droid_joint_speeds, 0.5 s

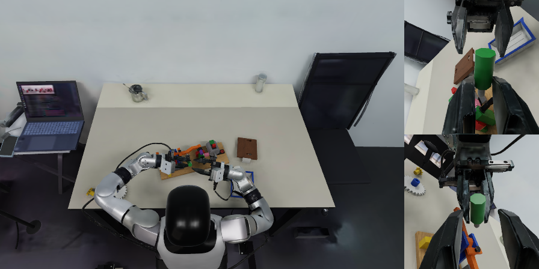R joints -28 -44 19 -10 23 -23 43, 261 -13 224, 20 98 5, 70 -18 69, 31. L joints -76 73 -77 0 -42 -37 -35, 277 18 211, 9 -95 -29, -70 15 -69, 14. Camera -180 -18 1068, 57 -2 -82, 0 -100 2

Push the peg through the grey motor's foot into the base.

[-0.08, 0.07, 0.07, -0.02, -0.07, 0.10, -0.07, 0.61, 0.00, 0.00, 0.00, 0.00, 0.00, 0.00, 0.00, 1.00]
